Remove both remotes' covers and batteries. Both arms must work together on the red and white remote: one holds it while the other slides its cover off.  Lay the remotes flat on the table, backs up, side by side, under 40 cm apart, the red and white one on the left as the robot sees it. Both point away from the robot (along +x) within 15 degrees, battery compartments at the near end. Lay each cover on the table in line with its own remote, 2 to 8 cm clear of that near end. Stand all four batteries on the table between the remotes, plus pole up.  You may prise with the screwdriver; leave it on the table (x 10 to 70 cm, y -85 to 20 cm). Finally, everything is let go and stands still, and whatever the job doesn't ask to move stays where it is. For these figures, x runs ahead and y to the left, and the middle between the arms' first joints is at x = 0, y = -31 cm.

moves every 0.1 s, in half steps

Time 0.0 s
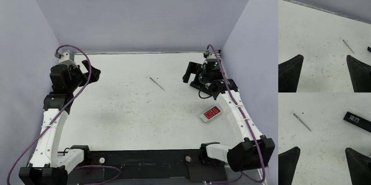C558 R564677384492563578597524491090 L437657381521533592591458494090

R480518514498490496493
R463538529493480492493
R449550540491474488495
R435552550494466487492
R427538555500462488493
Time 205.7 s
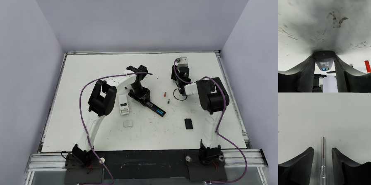C558 R557725435499533594600499502033 L504733379520597487563497578040

R500506532508498502500 L489520499498496508490
R501508523508498502500 L489520499498496508490
R501512514506500501500 L489520499498496508490
R500510509506500501500 L489520499498494508490
R500502509506500501500 L489520499498494508490
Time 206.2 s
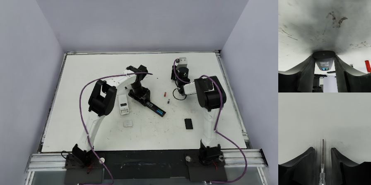C558 R557729438498533594600500502031 L504733379520597487563497578040

R500500509508500502500 L489520499498494508490
R498498508508500502500 L489520499498494508490
R498504508506500501500 L489520499498494508490
R499508506 L489520499498494508490
R500508504 L489520499498494508490
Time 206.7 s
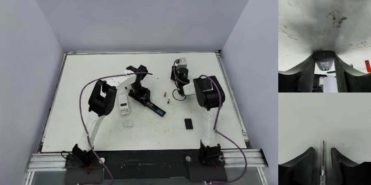C558 R557730439498530595600500502031 L504733379520597487563497578040

R500508500 L489520499498494508490
R501508498 L488520498498494508490
R501508498 L489520499498494508490
R501508498 L489520499498494508490
R501508498 L489520499498494508490
R501508498 L489520499498494508490
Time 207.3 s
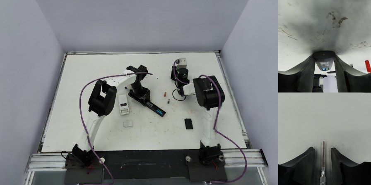C558 R556730439498529596600500502031 L504733379520597487563497578040

R501508498 L489520499498494508490
R502508497 L489520499498494508490
R500508496 L489520499498494508490
R500508496 L489520499498494508490
R500508496 L489520499498494508490
R500508496 L489520499498494508490
R502506497498500499469 L489520499498494508490
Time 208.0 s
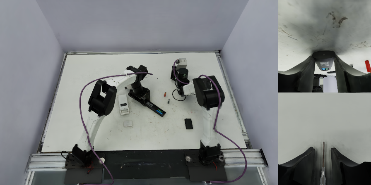C558 R557730439498529596600500502025 L504733379520597487563497578040

R500508496498500499469 L489520499498494508490
R500506496498500499481 L489520499498494508490
R498506496 L489520499498494508490
R500506496 L489520499498494508490
R500506496 L489520499498494508490
R502506497 L489520499498494508490
R502506497 L489520499498494508490
R502506497 L489520499498494508490
R500506496 L489520499498494508490
R499506497 L489520499498494508490
R500506496 L489520499498494508490
R502506497 L489520499498494508490
R502506497 L489520499498494508490
R500506496 L489520499498494508490
R499506497 L489520499498494508490
R502506497 L489520499498494508490
R502506497 L489520499498494508490
R501506498 L489520499498494508490
R499506497 L489520499498494508490
R499474497 L489520499498494508490
R500442496 L489520499498494508490
R496418484493490492499 L489520499498494508490
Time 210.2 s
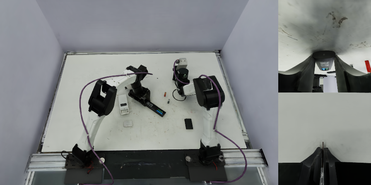C558 R557730439498531595600499502002 L504733379520597487563497578040

R491394472491480483499 L489520499498494508490
R481386464494468478499 L489520499498494508490
R473378466500460475499 L489520499498494508490
R471386465504456472499 L489520499498494508490
R471400463502454471499 L489520499498494508490
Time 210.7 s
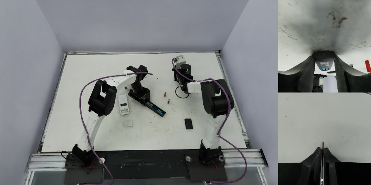C558 R554722429486545588597486522002 L504733379520597487563497578040

R470410460501454470499 L489520499498494508490
R470412460501452470499 L489520499498494508490
R470414460503452470499 L489520499498494508490
R468420459503450470499 L489520499498494508490
R465424460503450470499 L488520498498494508490
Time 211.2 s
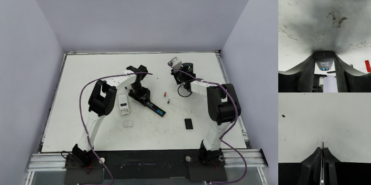C558 R552719419474558577583473548002 L504733379520597487563497578040

R461430459502450471499 L489520499498494508490
R458430460502448471499 L489520499498494508490
R454424464504448472499 L489520499498494508490
R453418469508448474499 L489520499498494508490
R452410475509448475499 L489520499498494508490
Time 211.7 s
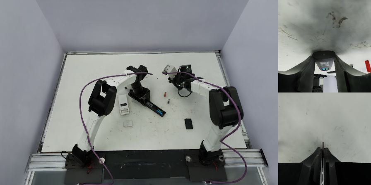C558 R549722407467574559560468573002 L504733379520597487563497578040

R451406477511448476499 L489520499498494508490
R452408475509448475499 L489520499498494508490
R453412473508448477499 L489520499498494508490
R455418470507448476499 L489520499498494508490
R458420469507450476499 L489520499498494508490
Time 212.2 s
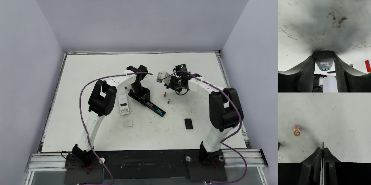C558 R544721397467584542530467590002 L504733379520597487563497578040

R459422467507450476499 L489520499498494508490
R460422468507450476499 L489520499498494508490
R464424470507452476499 L489520499498494508490
R466424471506454473499 L489520499498494508490
R467428470506454473499 L489520499498494508490
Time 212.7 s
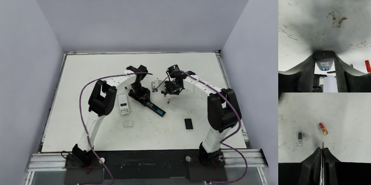C558 R539719388472593525497473596002 L504733379520597487563497578040

R468434468504454472499 L489520499498494508490
R470442464501454473499 L489520499498494508490
R472448464500456472499 L489520499498494508490
R472454464498456471499 L489520499498494508490
R473462462495456468499 L489520499498494508490
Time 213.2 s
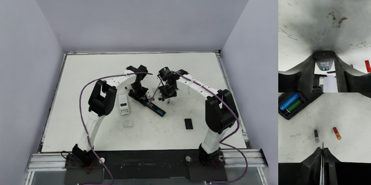C558 R535715378484598512466483592002 L504733379520597487563497578040

R473470462494456467499 L489520499498494508490
R476474461494456467499 L489520499498494508490
R477476459493456468499 L489520499498494508490
R477474459494456469499 L489520499498494508490
R477474459494456469499 L489520499498494508490
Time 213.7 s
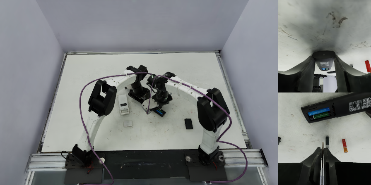C558 R531717368503600500440502580002 L504733379520597487563497578040

R474474460494456469499 L489520499498494508490
R476472461493456468499 L489520499498494508490
R482470476497468477499 L489520499498494508490
R489468491500482488499 L489520499498494508490
R495480501506492494499 L489520499498494508490
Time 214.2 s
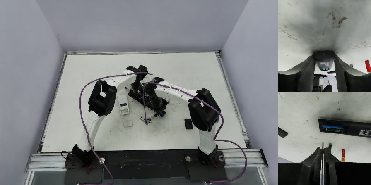C558 R528718361519598495427518566002 L504733379520597487563497578040

R490490506508496498499 L489520499498494508490
R488502505510496499499 L489520499498494508490
R486500504509496500499 L489520499498494508490
R486504501509496500499 L489520499498494508490
R485502503509498500499 L489520499498494508490
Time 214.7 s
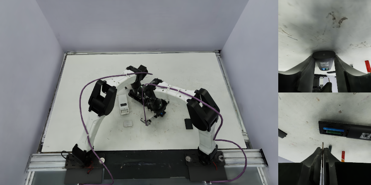C558 R528721361521598496426518565002 L504733379520597487563497578040

R485504503509498500499 L489520499498494508490
R486506501509498500499 L489520499498494508490
R486506501509498500499 L489520499498494508490
R486504501509500500499 L489520499498494508490
R485498503509500500499 L489520499498494508490
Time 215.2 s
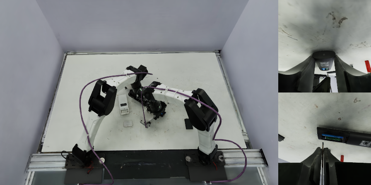C558 R527724360522598497425519564002 L504733379520597487563497578040

R486492504509502500499 L489520499498494508490
R488488505508502502499 L489520499498494508490
R491486504508502502499 L489520499498494508490
R491484504508502502499 L489520499498494508490
R492484502508502502499 L489520499498494508490
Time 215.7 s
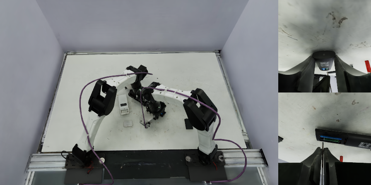C558 R527725361522598498425518564002 L504733379520597487563497578040

R492484502506502501499 L489520499498494508490
R492486502505500503499 L489520499498494508490
R494486503 L489520499498494508490
R495486504 L489520499498494508490
R495488504 L489520499498494508490
R495488504 L489520499498494508490
R495488504 L489520499498494508490
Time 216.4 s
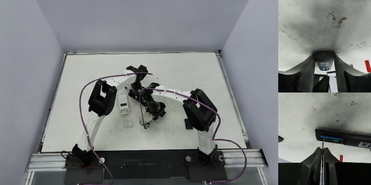C558 R526725360523597499426518564002 L504733379520597487563497578040

R495488504 L489520499498494508490
R495490504 L489520499498494508490
R496494502 L489520499498494508490
R496498502 L489520499498494508490
L489520499498494508490
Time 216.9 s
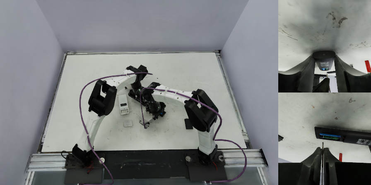C558 R526723361521598500425516565002 L504733379520597487563497578040

L488520498497494510490
L489520499498494508490
L488520498498494508490
L489520499498494508490
R502506497 L489520499498494508490
R501512494 L489520499498494508490
R500516491500502500499 L489520499498494508490
R501522489 L489520499498494508490
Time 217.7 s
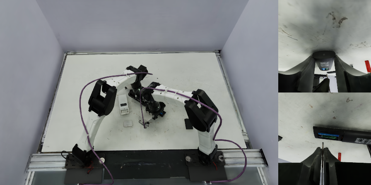C558 R525723361520598501425515565002 L504733379520597487563497578040

R505526487 L489520499497494510490
R509530484 L489520499498494508490
R512528484 L489520499498494508490
R510522487 L489520499498494508490
R509518489 L489520499498494508490
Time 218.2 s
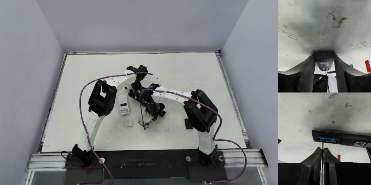C558 R525725361520598502425514565002 L504733379520597487563497578040

R510516487 L489520499498494508490
R511516488498504496499 L489520499498494508490
R511516488498504496499 L489520499498494508490
R510514490 L489520499498494508490
R506510494 L489520499498494508490
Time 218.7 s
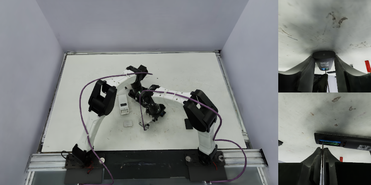C558 R526727359521598501426515566002 L504733379520597487563497578040

R502506497 L489520499498494508490
L489520499498494508490
L489520499498494508490
L489520499498494508490
L489520499498494508490
R506500494 L489520499498494508490
R509500492 L489520499498494508490
R514500487 L489520499498494508490
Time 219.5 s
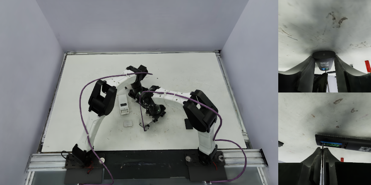C558 R526727359521598502426515566002 L504733379520597487563497578040

R517498487 L489520499498494508490
R517498487 L489520499498494508490
R512498491 L489520499497494510490
R507498495 L488520498497494510490
R507498495 L489520499498494508490
R508498493 L489520499498494508490
R507498495 L489520499497494510490
R507498495 L489520499498494508490
R507498495 L489520499498494508490
R507498495 L489520499497494510490
R507498495 L488520498497494510490
R507498495 L489520499498494508490
R507498495 L489520499498494508490
R507498495 L489520499498494508490
R506506494 L489520499497494510490
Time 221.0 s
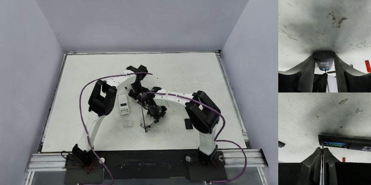C558 R527727358520598503426514566002 L504733379520597487563497578040

R504514493 L489520499497494510490
R501520494 L489520499497494510490
R501526494 L489520499498494508490
R501526494 L489520499497494510490
R501530494494500499499 L489520499497494510490
R499534493491500500499 L489520499497494510490
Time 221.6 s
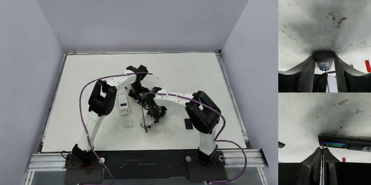C558 R527728358520598503426513566002 L504733379520597487563497578040

R499534493486502504499 L489520499498494508490
R499534493481502510499 L489520499497494510490
R498534492474502513499 L489520499497494510490
R498534492470504517499 L489520499498494508490
R498534492467504518499 L489520499498494508490
R498534492467504518499 L489520499497494510490
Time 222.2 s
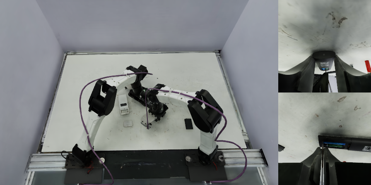C558 R528728358511599494426513566002 L504733379520597487563497578040

R496534491467502518499 L489520499497494510490
R496534491466502515499 L489520499497494510490
R496534491473500510499 L489520499498494508490
R496534491478498506499 L489520499498494508490
R496534491484498500499 L489520499497494510490
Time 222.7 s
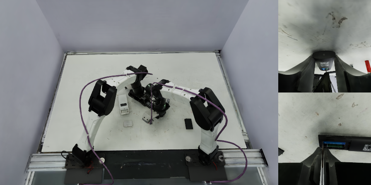C558 R528727358502599485426512566002 L504733379520597487563497578040

R494534490485498498499 L489520499497494510490
R494534490485498498499 L489520499497494510490
R494534490485498498499 L489520499498494508490
R496534491487498499499 L489520499498494508490
R496534491488500500499 L489520499497494510490
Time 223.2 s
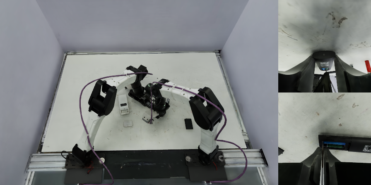C558 R528728358503599483426513566002 L504733379520597487563497578040

R496534491488500500499 L489520499497494510490
R496534491489500499499 L489520499497494510490
R496534491489500499499 L489520499498494508490
R496534491489500499499 L489520499498494508490
R496534491489500499499 L489520499497494510490
R494534490494498494499 L489520499497494510490
R494536490501498489499 L489520499497494510490
R496536491508498486499 L489520499498494508490
R496536491514496480499 L489520499498494508490
R496536491517496478499 L489520499497494510490
R498536492519498479499 L488520498497494510490
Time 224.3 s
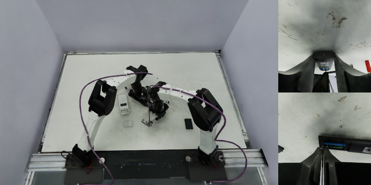C558 R528728358511599490425514565002 L504733379520597487563497578040

R498536492518498480499 L489520499498494508490
R497536494520500481499 L489520499498494508490
R497536494520500481499 L489520499497494510490
R497536494520500481499 L489520499497494510490
R497536494518500485499 L489520499497494510490
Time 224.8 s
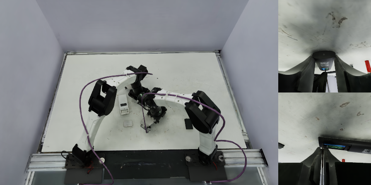C558 R527728358521598504425514565002 L504733379520597487563497578040

R497534494515500486499 L489520499498494508490
R497534494505502496499 L489520499498494508490
R499534495494504503499 L488520498497494510490
R499534495485504510499 L489520499497494510490
R499532495479506516499 L489520499497494510490
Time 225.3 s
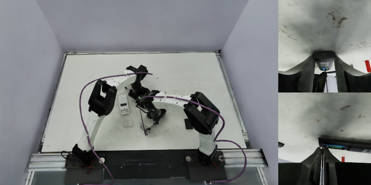C558 R527728358523597508425513565002 L504733379520597487563497578040

R495532493476506521499 L489520499498494508490
R495532493473506524499 L489520499498494508490
R495532493473504524499 L489520499497494510490
R495532493471504523499 L489520499497494510490
R495532493471502523499 L489520499497494510490
